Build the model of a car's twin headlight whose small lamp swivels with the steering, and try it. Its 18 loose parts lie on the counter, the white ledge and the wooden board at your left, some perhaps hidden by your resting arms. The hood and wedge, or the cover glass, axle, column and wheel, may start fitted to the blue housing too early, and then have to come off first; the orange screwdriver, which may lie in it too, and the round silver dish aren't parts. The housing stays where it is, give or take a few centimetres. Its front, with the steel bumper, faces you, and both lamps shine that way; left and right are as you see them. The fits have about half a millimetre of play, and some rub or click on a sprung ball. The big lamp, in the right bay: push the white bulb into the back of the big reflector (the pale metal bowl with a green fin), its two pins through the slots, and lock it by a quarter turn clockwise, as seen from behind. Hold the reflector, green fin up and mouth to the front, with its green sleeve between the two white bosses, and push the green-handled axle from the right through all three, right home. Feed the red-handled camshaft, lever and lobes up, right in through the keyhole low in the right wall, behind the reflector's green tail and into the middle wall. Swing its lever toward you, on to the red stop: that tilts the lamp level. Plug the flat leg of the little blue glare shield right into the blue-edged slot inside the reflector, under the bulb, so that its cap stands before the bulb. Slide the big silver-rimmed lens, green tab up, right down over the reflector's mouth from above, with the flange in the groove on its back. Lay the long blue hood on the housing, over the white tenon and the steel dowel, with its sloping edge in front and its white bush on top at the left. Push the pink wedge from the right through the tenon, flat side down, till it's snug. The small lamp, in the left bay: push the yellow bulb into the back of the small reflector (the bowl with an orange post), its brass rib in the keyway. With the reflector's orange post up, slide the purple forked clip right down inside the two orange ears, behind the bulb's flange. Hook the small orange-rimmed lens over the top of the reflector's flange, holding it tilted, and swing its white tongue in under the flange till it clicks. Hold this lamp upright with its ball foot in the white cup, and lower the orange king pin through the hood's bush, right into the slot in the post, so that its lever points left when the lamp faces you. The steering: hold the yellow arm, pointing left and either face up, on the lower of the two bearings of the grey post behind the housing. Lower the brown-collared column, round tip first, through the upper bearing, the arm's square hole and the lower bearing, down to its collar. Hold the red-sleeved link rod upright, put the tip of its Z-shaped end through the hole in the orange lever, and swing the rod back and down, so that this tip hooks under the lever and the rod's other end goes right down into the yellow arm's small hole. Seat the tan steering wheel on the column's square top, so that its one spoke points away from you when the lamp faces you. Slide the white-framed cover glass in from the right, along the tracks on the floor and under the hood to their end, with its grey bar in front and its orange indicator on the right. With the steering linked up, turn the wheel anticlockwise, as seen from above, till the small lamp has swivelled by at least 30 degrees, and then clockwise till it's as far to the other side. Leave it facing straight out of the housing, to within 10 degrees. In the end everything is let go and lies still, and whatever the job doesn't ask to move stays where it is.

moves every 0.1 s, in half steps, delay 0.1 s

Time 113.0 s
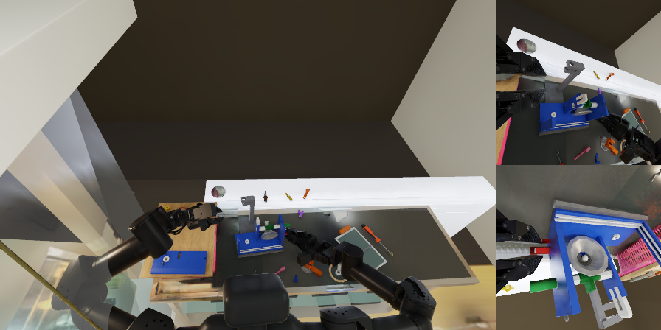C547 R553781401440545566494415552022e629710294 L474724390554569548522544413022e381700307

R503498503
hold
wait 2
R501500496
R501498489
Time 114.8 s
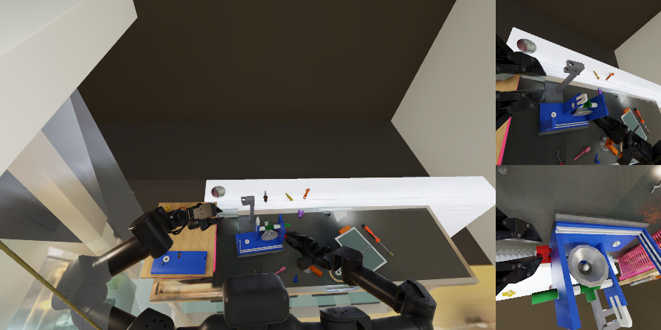C547 R554784398441544567494415552025e629710292 L474724390554569548522544413022e381700307

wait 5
R506492492
R514484483
R529472471
R538466460
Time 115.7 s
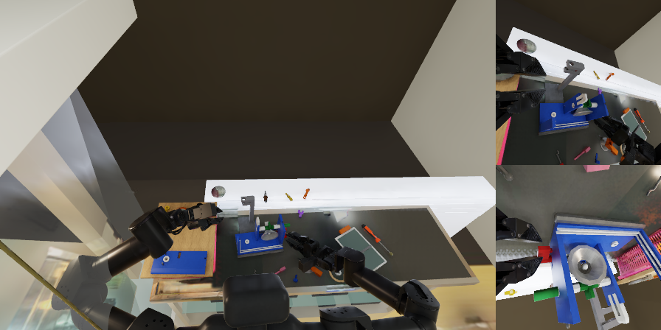C547 R555782395440544567495415552025e631707291 L474724390554569548522544413022e381700307

R526472459492490488500
R506482463488482479500
R494468464487474468500
R495464454484466459500
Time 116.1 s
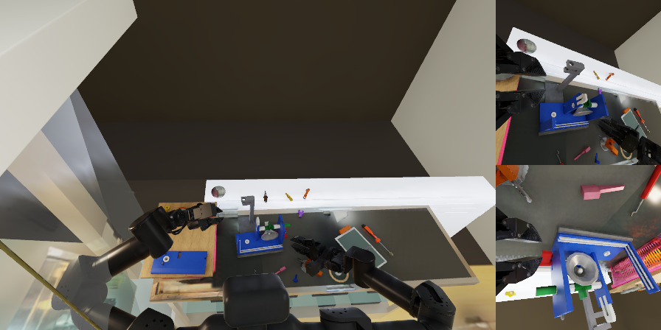C547 R559779386440556557480420557025e633698287 L474724390554569548522544413022e381700307

R495456454490464457518
R495460454495466456518
R491466448499468452514
R490470445503468451505
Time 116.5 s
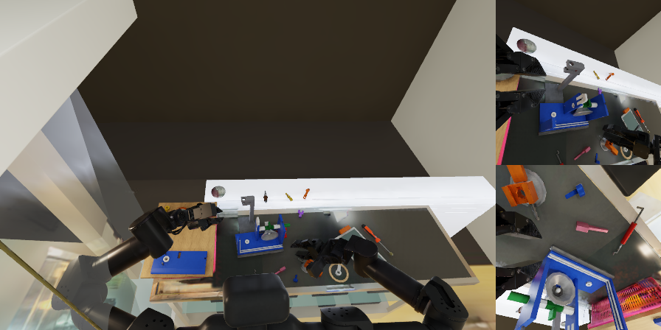C547 R558774374452579537442439554040e634692285 L474724390554569548522544413022e381700307

R489478441507472452500
R490488436511474451500
R487502425513480451500
R485512421515484452500
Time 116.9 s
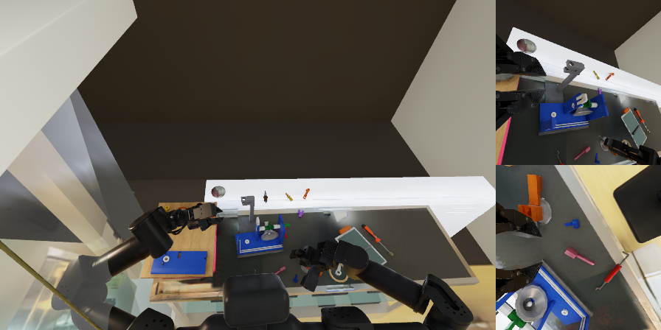C547 R558772362479591535414466538042e634692286 L474724390554569548522544413022e381700307

R477530405514490454500
R477542400513498457500
R472548402504502472500
R474548416498506480500
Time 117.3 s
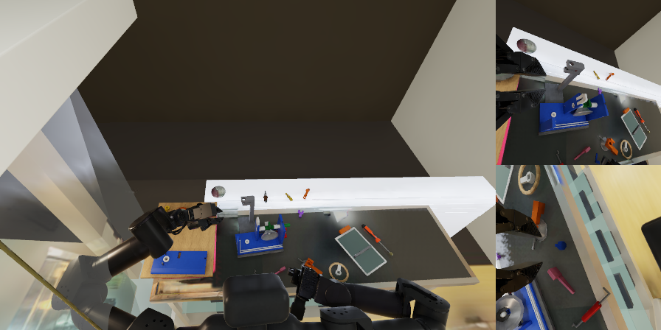C547 R557777347510588547405494532042e632704289 L474724390554569548522544413022e381700307

R488528451497504488500e476572497
R489514478e491528490
R501502498
hold
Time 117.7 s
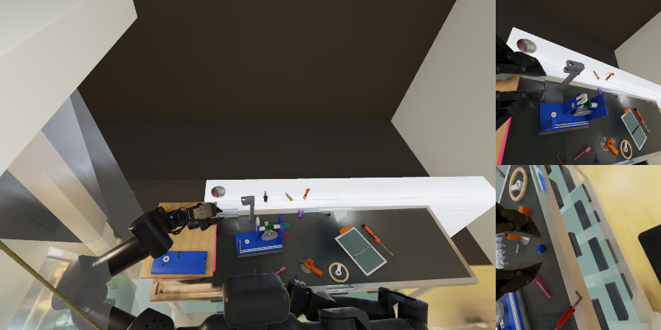C547 R555781338517587546406500534042e628717289 L474724390554569548522544413022e381700307

hold
hold
hold
hold
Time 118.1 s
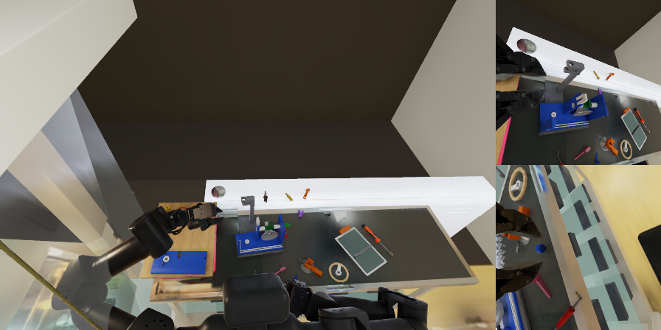C547 R555781338517587546406501534042e628717289 L474724390554569548522544413022e381700307

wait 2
R505516509
R509528516
R511530516
R507518508
